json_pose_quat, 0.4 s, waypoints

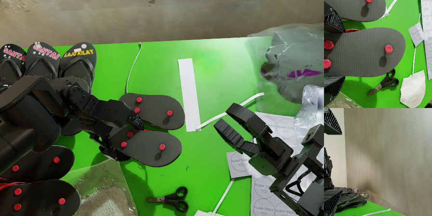R 316 -120 244, 75 66 3, -1 7 -100, 95. L 307 85 63, -33 -51 -80, -88 47 6, 76. Camera 145 21 848, 31 -3 -95, -9 -100 0
{"right": {"position": [0.316, -0.120, 0.244], "rotation": [0.664, -0.625, 0.304, -0.276], "gripper": 0.095}, "left": {"position": [0.307, 0.085, 0.063], "rotation": [0.285, 0.494, -0.810, 0.138], "gripper": 0.076}}

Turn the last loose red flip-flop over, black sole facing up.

{"right": {"position": [0.316, -0.120, 0.243], "rotation": [0.663, -0.628, 0.299, -0.278]}, "left": {"position": [0.308, 0.085, 0.040], "rotation": [0.268, 0.479, -0.825, 0.134], "gripper": 0.055}}
